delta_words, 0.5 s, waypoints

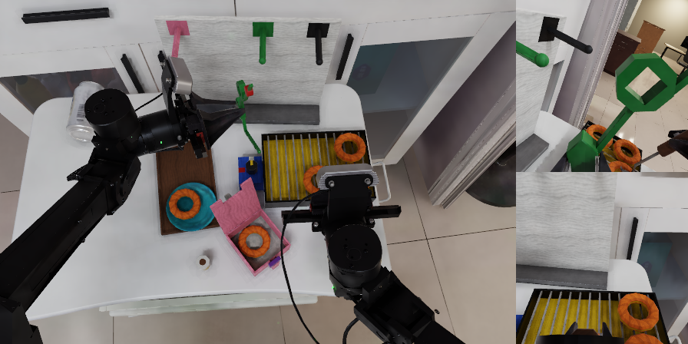R 117 581 235, -4 28 96, 100 0 5, 16. L -35 547 329, 94 3 34, 32 -40 -86, 18. Camera 761, 0 93 38, 100 0 0

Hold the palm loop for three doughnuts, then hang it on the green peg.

R right 0 close 16 L right 5 up 9 tipaway 3 cw 2 tipright 1 close 18
